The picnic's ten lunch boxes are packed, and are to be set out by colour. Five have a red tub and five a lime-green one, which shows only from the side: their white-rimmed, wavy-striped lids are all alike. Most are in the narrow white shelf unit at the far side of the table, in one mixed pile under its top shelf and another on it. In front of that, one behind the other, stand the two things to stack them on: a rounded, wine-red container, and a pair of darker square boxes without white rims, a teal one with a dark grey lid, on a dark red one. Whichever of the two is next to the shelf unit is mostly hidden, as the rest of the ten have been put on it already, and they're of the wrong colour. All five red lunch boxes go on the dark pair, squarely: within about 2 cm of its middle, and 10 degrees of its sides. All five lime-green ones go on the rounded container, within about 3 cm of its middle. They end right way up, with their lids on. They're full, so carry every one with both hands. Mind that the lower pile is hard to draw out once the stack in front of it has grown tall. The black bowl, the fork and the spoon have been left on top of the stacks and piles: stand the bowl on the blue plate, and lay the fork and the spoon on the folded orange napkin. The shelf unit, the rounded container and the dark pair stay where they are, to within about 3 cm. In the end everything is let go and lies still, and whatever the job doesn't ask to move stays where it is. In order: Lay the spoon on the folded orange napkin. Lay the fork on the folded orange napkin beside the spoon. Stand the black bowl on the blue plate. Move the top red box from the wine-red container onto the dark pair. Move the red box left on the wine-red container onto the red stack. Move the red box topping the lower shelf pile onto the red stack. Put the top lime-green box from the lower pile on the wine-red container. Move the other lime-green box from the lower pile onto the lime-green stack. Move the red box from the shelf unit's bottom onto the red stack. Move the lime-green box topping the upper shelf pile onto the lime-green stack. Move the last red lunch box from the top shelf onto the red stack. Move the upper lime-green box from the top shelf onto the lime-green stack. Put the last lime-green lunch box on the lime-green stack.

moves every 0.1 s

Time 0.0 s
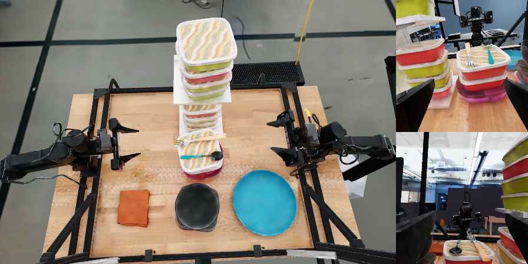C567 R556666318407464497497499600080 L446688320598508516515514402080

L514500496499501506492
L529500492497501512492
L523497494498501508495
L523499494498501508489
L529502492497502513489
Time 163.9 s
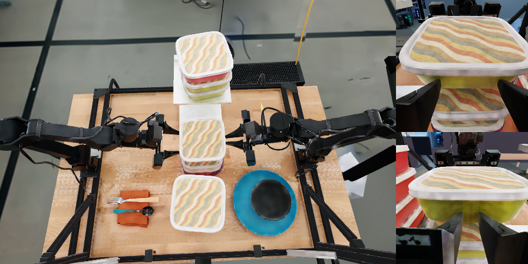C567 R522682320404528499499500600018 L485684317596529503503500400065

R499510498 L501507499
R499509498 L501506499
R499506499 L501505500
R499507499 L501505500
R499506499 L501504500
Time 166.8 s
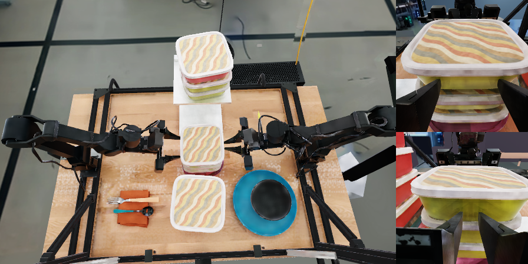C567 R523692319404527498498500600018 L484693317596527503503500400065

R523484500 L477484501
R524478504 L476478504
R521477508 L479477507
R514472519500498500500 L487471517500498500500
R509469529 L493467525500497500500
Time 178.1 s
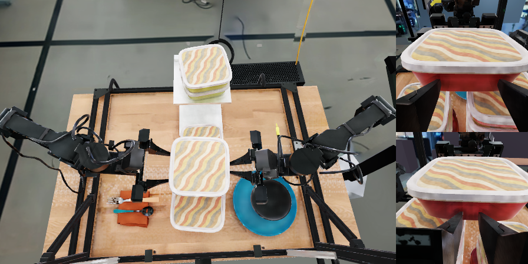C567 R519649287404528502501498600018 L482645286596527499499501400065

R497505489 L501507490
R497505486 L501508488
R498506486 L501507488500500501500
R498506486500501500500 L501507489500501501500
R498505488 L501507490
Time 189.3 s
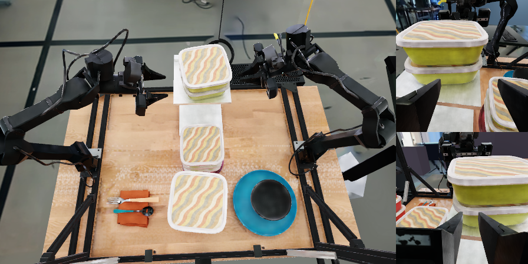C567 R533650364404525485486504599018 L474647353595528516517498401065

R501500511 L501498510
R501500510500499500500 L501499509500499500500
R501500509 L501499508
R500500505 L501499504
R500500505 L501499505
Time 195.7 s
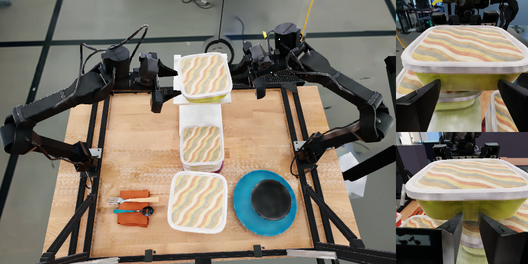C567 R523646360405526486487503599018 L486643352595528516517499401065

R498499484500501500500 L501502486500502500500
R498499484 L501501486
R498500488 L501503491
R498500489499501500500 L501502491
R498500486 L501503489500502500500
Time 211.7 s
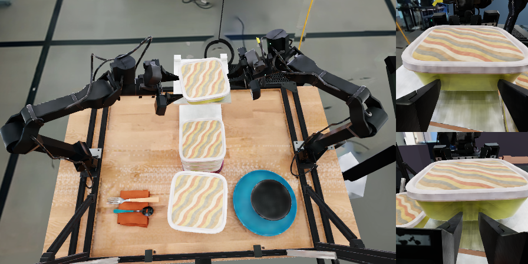C567 R523658365405526483484505599018 L486655357594528519521499402065

R498499484 L501500486
R498498483501501500500 L500501487500502500500
R498498483 L501500486
R498498483500501501500 L501500486500502499500
R498499484 L501501487
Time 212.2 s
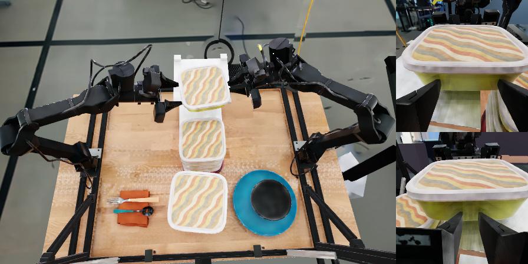C567 R523658358405527486486504599018 L486656350595528517518499402065

R498499489 L500501491
R498498489500500500500 L501500491500502500500
R498498486500501500500 L501499489
R498498483 L501501487500502500500
R498499484500501500500 L501501486
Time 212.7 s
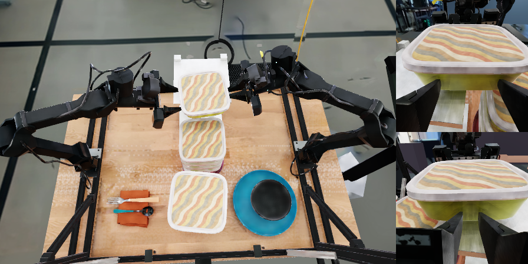C567 R523658352405527488488504599018 L486656345595528515516499401065

R498499484 L500501486500502500500
R498499483500501501500 L501501486
R498498484 L501500487500502500500
R498498489 L501499491
R498498489501501500500 L501501491
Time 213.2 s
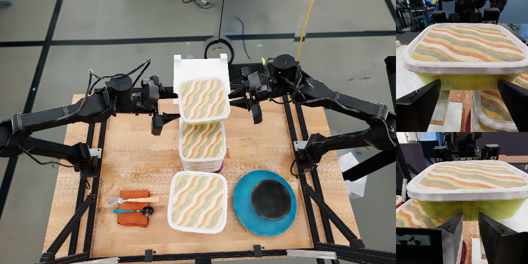C567 R522657345404527490490503599018 L485656339595528513513500401065

R498499486 L501501488500502500500
R498499484 L500500486
R498499485500501501500 L501500487
R498499484 L501500486500502500500
R498499484500501500500 L500501487
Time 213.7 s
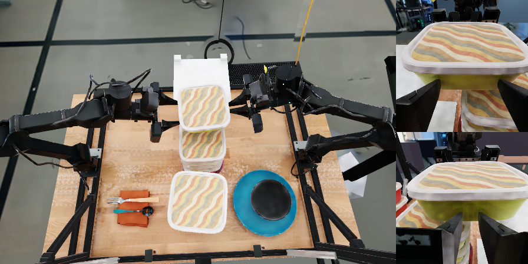C567 R522657338404527492492502600018 L485656333595528510511500401065

R498498484 L501500487500502500500
R498499489 L501501491
R498500489500501500500 L501500491
R497501487 L501501489499501500500
R498501484500501501500 L501502487499502500500
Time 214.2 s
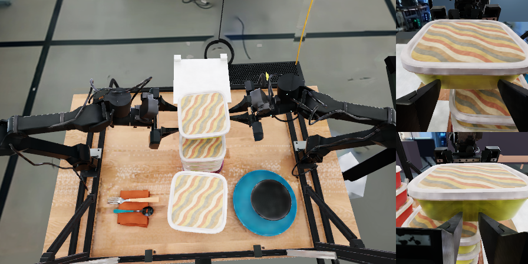C567 R522657331404528494494501600018 L485657327595529508509500400065

R498502485500502500500 L501502488
R498502485 L500502487500502499500
R498501485500501500500 L501501487
R498501491 L501501492
R498504493 L501502494
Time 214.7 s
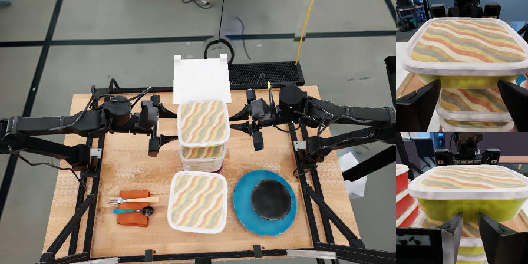C567 R522658325404527496497501600018 L485659322596529506506500400065

R498506493 L501505494500501500500
R498507491500501500500 L501506493
R498507492 L501505493
R498505493 L501504494500501499500
R498506494 L501503495
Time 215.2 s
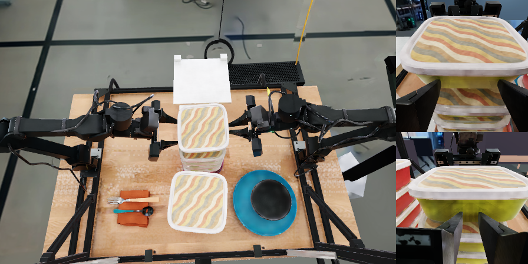C567 R522661322404528498498500600018 L485663319595530505505500400065

R498504494 L501502495
R499503495 L501502496
R499503497 L501501497
R499504498 L501500499
R499504498 L501501499
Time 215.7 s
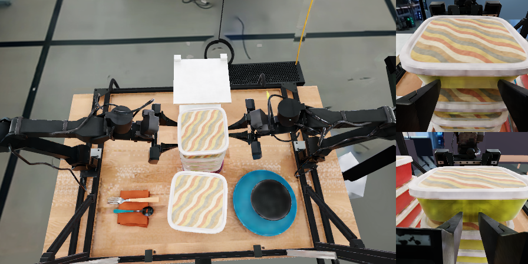C567 R522663320404528498498500600018 L485665317595530504505500400065

R498505498500501500500 L501502499
R499504498 L501501500
R499505499 L501502499
R499505499 L501502500500501499500
R499504499 L501503500
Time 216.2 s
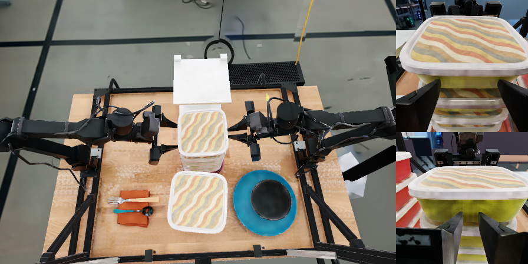C567 R522665320404528499499500600018 L485667317595529504504500400065

R499505499 L501502499
R499505499 L501502499
R499505499 L501502499
R499505499 L501502499
R499503499
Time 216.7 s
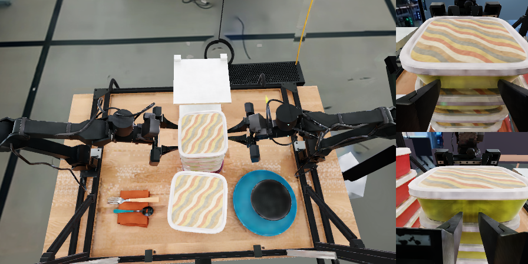C567 R522667319404528499499500600018 L485669317596529504504500400065

hold
L501498500
L501498500
L501498500
L501498500
L501498500
L501498500
L501498500
R501500500 L499497500
R503500500 L497497500
R511493499500499500540 L489491500
R519486500500500500540 L481486501
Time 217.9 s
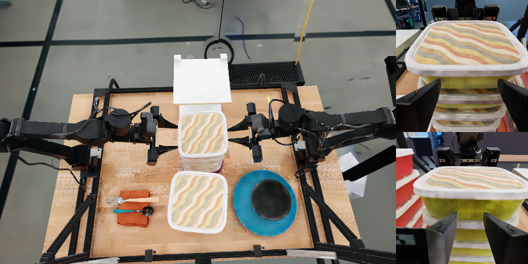C567 R524667319404528498498500600030 L483667317596528504504500400065

R528478500500500500537 L472479501
R534475500500500500518 L466474500
R531476499500500501507 L469476500
R525481499 L475480500
R514489500 L487489500
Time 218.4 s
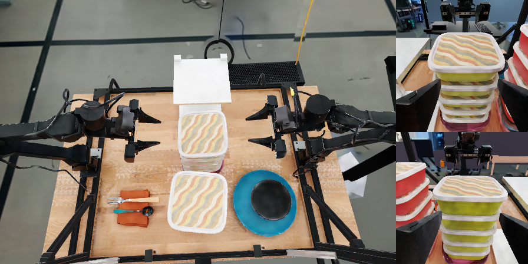C567 R538656319404527498498501600067 L469656317596528504504500400065

R505496500 L495495500
hold
hold
hold
hold
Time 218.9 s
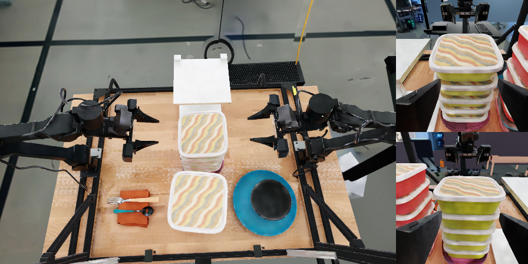C567 R539655319404527498498501600067 L468656317596528504504500400065

hold
hold
hold
hold
hold
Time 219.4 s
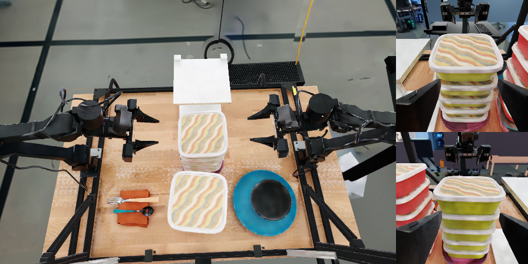C567 R539655319404527498498501600067 L468656317596528504504500400065

hold
hold
hold
hold
hold
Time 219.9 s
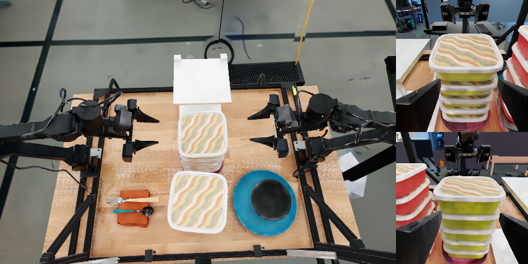C567 R539655319404527498498501600067 L468656317596528504504500400065

done
